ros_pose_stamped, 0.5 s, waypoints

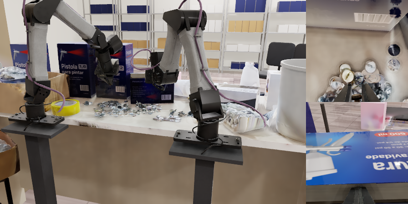R 425 -26 142, 92 35 -18, 35 -94 -3, 0. L 369 180 108, 50 7 -86, 10 -99 -2, 8. Camera -741 -349 392, 92 26 -30, 27 -96 0
right_pose: {position: {x: 0.4250, y: -0.0261, z: 0.1417}, orientation: {x: -0.758, y: -0.125, z: -0.628, w: 0.125}}
right_gripper: {position: 0.0000}
left_pose: {position: {x: 0.3689, y: 0.1805, z: 0.1080}, orientation: {x: -0.964, y: -0.048, z: -0.262, w: 0.022}}
left_gripper: {position: 0.0081}

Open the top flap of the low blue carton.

right_pose: {position: {x: 0.4314, y: -0.0231, z: 0.1664}, orientation: {x: -0.732, y: -0.107, z: -0.657, w: 0.146}}
left_pose: {position: {x: 0.3662, y: 0.1819, z: 0.1175}, orientation: {x: -0.963, y: -0.050, z: -0.265, w: 0.017}}
left_gripper: {position: 0.0027}
